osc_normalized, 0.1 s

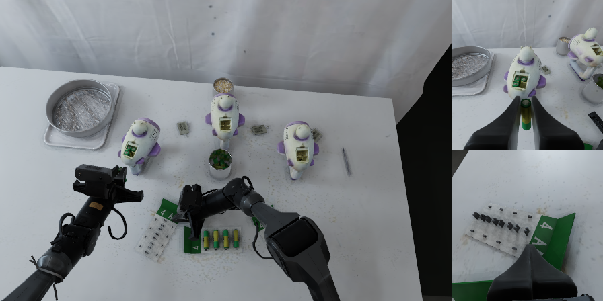R 293 124 13, -20 74 -64, 98 9 -19, 0. L 350 261 184, 89 -8 -44, -8 -100 2, 12. Camera 14 -20 1003, 46 2 -89, 9 -100 2

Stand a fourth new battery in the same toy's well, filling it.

[0.003, -0.002, 0.000, 0.000, 0.000, 0.000, 1.00, 0.000, -0.002, -0.005, -0.003, 0.002, -0.004, 1.00]
